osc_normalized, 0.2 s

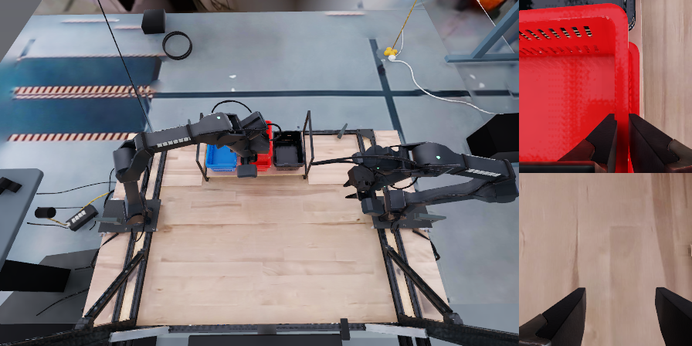R 20 -261 210, 1 49 -87, 100 -1 1, 34. L 164 30 187, 19 -35 -92, -98 1 -21, 5. Camera -258 14 916, 44 0 -90, -1 -100 -1

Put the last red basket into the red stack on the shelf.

[0.005, -0.001, 0.001, 0.001, -0.005, -0.002, 0.16, -0.002, 0.001, -0.007, 0.000, 0.000, 0.000, 1.00]
